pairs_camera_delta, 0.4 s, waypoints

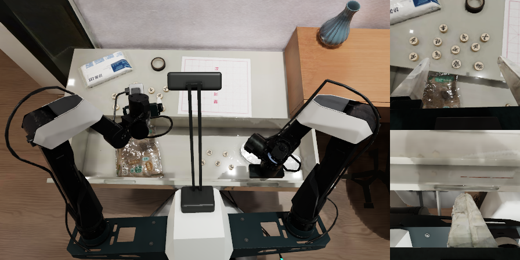R 245 174 902, 2 51 86, 100 -1 -1, 0. L -183 -100 897, -10 -53 84, 99 -12 4, 101. Camera 1230, -1 -32 -95

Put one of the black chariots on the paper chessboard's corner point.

R: position x=+42 y=-96 z=-11 rotation rx=+25.9 ry=-2.4 rz=-3.8 | L: position x=+0 y=+0 z=+0
